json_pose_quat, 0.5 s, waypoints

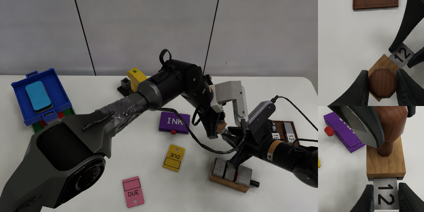R 350 -180 77, 66 54 -53, 68 -73 11, 21. L 375 -147 130, 14 -51 -85, -98 2 -18, 24. Camera -2 20 688, 59 -1 -80, -2 -100 0
{"right": {"position": [0.350, -0.180, 0.077], "rotation": [0.133, -0.803, -0.344, -0.468], "gripper": 0.021}, "left": {"position": [0.375, -0.147, 0.130], "rotation": [0.126, 0.657, -0.703, 0.243], "gripper": 0.024}}

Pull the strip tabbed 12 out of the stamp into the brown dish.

{"right": {"position": [0.327, -0.202, 0.072], "rotation": [0.132, -0.803, -0.345, -0.468], "gripper": 0.000}, "left": {"position": [0.373, -0.148, 0.130], "rotation": [0.126, 0.657, -0.702, 0.242], "gripper": 0.000}}
